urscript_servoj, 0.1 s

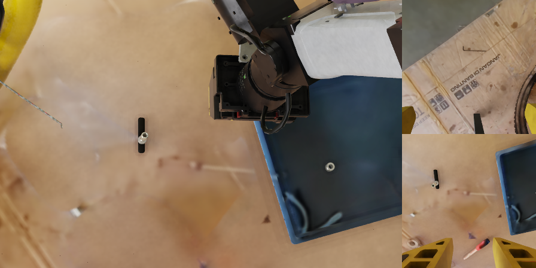R joints 31 134 66 -20 2 30, 307 -282 216, 4 -1 -100, 1 -100 1, 34. L joints 13 78 99 -84 6 10, 275 503 658, 46 -1 -89, 1 -100 2, 94. Camera -9 2 1289, 25 -21 -95, -2 -98 21
servoj([0.5391, 2.3405, 1.1458, -0.3518, 0.0290, 0.5282]) # right
rq_move(162) # right
servoj([0.2186, 1.3566, 1.7224, -1.4730, 0.1082, 0.1791]) # left
rq_move(0) # left

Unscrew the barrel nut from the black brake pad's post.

servoj([0.5763, 2.4982, 1.2692, -0.3480, 0.0028, 0.5747]) # right
rq_move(170) # right
